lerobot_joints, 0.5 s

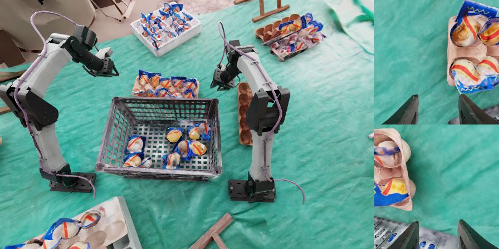R joints 12 135 125 -73 -22 18, 464 -240 116, 3 40 -92, -8 -91 -40, 36. L joints -11 131 129 -71 13 -10, 490 262 167, 24 -27 -93, -8 -96 26, 36. Camera -21 -138 788, 38 4 -92, 5 -100 -2
{"right_j1.pos": 11.5, "right_j2.pos": 135.1, "right_j3.pos": 124.9, "right_j4.pos": -73.0, "right_j5.pos": -22.4, "right_j6.pos": 17.9, "right_grip.pos": 40, "left_j1.pos": -11.4, "left_j2.pos": 130.6, "left_j3.pos": 128.7, "left_j4.pos": -71.1, "left_j5.pos": 12.7, "left_j6.pos": -10.4, "left_grip.pos": 41}

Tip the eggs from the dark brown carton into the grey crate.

{"right_j1.pos": 11.8, "right_j2.pos": 138.2, "right_j3.pos": 128.6, "right_j4.pos": -69.4, "right_j5.pos": -30.0, "right_j6.pos": 21.0, "right_grip.pos": 40, "left_j1.pos": -12.8, "left_j2.pos": 140.4, "left_j3.pos": 139.3, "left_j4.pos": -75.0, "left_j5.pos": 15.2, "left_j6.pos": -12.0, "left_grip.pos": 40}
